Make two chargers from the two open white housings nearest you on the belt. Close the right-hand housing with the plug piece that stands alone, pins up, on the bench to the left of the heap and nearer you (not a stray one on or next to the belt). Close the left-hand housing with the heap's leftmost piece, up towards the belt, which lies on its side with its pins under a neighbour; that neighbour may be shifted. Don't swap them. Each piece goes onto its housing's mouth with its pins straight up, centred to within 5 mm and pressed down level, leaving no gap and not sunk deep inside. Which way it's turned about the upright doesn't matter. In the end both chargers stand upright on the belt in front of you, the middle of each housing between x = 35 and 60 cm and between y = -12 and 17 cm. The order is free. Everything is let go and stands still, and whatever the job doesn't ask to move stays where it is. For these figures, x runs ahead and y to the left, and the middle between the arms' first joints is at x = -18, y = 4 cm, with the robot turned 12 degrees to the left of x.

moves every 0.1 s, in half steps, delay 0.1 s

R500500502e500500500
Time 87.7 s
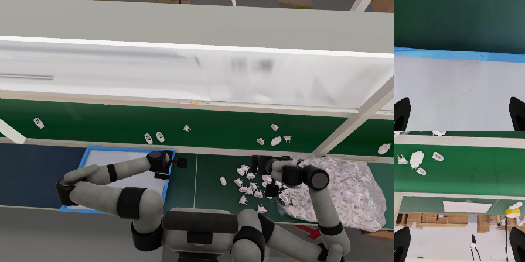C560 R566713339503582558400501503089e603711252 L461769349501600498493498400090e402681301

R504506504e500500502
R507510509498504502500e502502504
R509514513496504504500e503502508
R512516519496506504500e503500510
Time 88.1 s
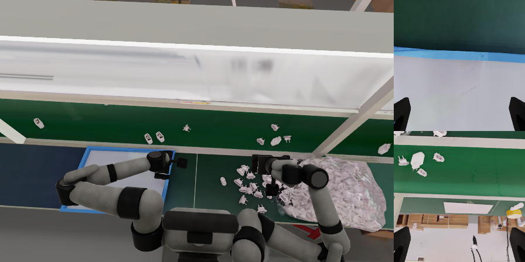C560 R567715340503583556400501504089e603711253 L461769349501600498493498400090e402681301

R516518524496506504500e505500511
R514524525495506506500e505502513
R513526527495508506500e505502515
R515530530493508505500e506502517
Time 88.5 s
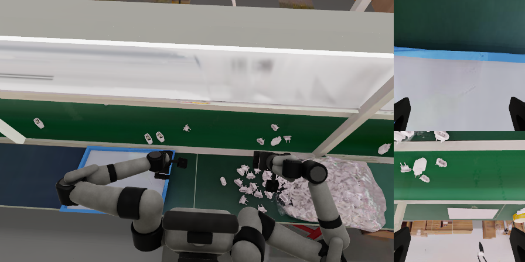C560 R570720345504585553400499509089e604711256 L461769349501600498493498400090e402681301

R515534532493508505500e506500519
R515538534493508505500e506500519
R513540533493508505500e506500521
R511544535494508503500e506500523
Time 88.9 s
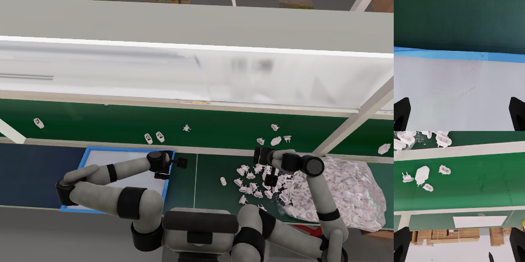C560 R574729352504588548401497515089e606711260 L461769349501600498493498400090e402681301

R509546535494506503500e508500525
R507548533494506503500e506500525
R507548531494506501500e506500525
R501550530494504501500e506498525
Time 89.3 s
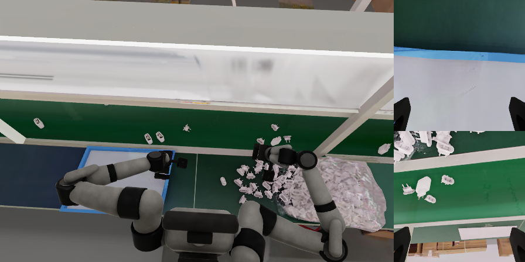C560 R575738357505590543402497519089e607711264 L461769349501600498493498400090e402681301

R497552528494504501500e506498525
R496552526496502502500e504496524
R492552523496500500500e504496522
R488552519496500500500e504494524
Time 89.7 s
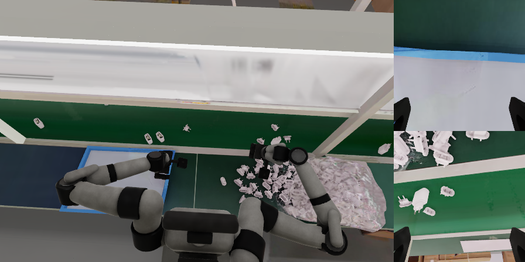C560 R575751362506592538402498520089e608711268 L461769349501600498493498400090e402681301

R482550516496498500500e502494522
R483548512496496498500e502494522
R477548508498494498500e500494520
R473542507500494498500e500492518
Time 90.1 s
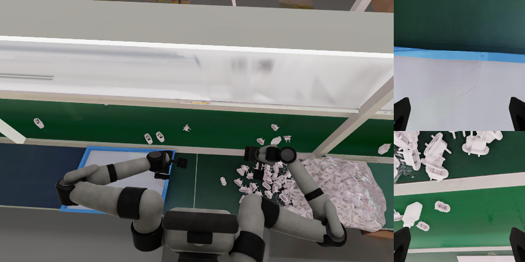C560 R571763364506594534402500518089e608710273 L461769349501600498493498400090e402681301

R470544501498492500500e500490518
R468540499500490500500e498490518
R468534497502490498500e498490516
R463532490502488498500e499490514
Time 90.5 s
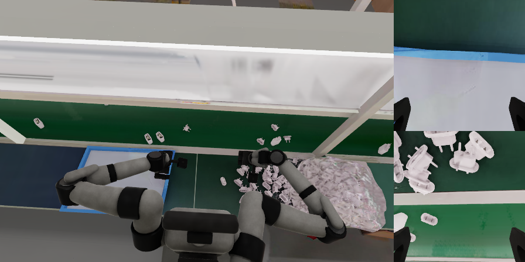C560 R565773363506594533401502511089e608708277 L461769349501600498493498400090e402681301

R461530488502488500500e497488514
R461528486502488500500e497488512
R462524482502486500500e497488510
R460520480504484500500e497488510
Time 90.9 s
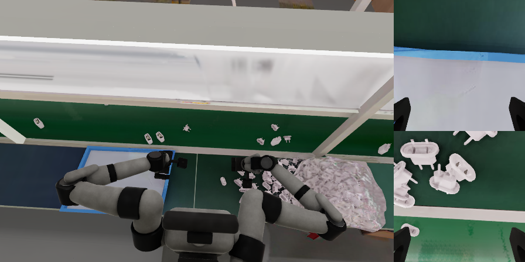C560 R557780359504594534400503502089e607705279 L461769349501600498493498400090e402681301

R462518478504486500500e497486508
R462516476502486502500e497488508
R464512476504486502500e497488506
R464510476504486502500e498488504
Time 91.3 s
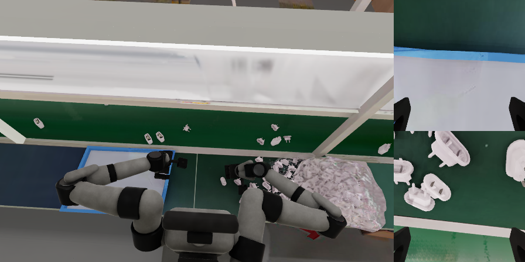C560 R549785353499594535400503491089e607703281 L461769349501600498493498400090e402681301

R464510473502486502500e498488504
R470506477502488502500e498488504
R472502479504490502500e498490502
R474504477504490502500e498492500
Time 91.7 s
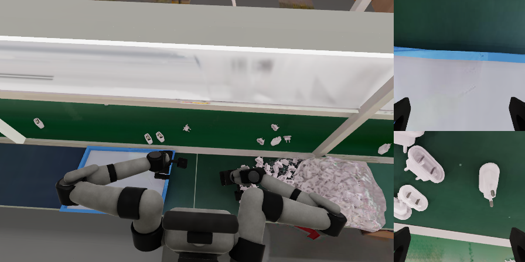C560 R542787347495593536402502481089e606701281 L461769349501600498493498400090e402681301

R476504478502490504500e498492500
R484502482500492502500e498492502
R487500487e498494502
R491502491500496502500e500496500
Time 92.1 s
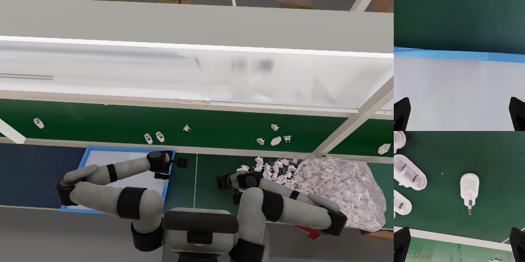C560 R538787343491593536403501475089e606699281 L461769349501600498493498400090e402681301

R492502495e500498500
R496502498e500500500
R498502498
hold
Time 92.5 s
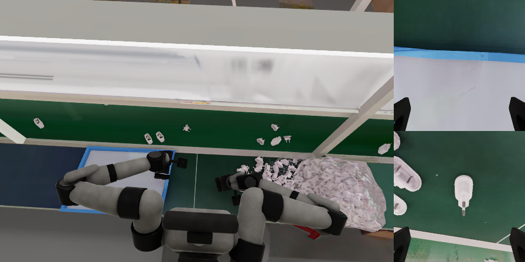C560 R537787342490593536404500473089e606699282 L461769349501600498493498400090e402681301

R500504496
R500504498
hold
R496512502500500500494 L495502514500494496494
R493524505500500500494 L491504529503488492494
R493534509500500500489 L481508552505478488489
R493538507500498500489 L474512560505472486489
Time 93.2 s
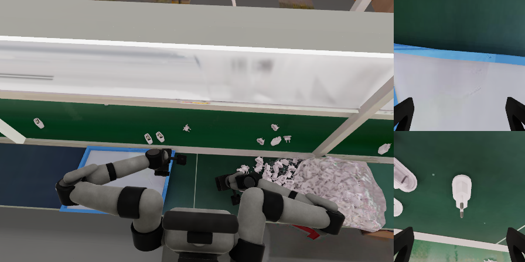C560 R536791344490592537404500473079e605702283 L460769354506600500501500400079e401682301

R496524504500498500489e493504515 L482510538503482490492e502498504
R498522502498498500489e492498519 L484510537503482490500e504498504
R497518514500498500489 L483506555505476486500
R498510522504500498489 L487500553507482491500
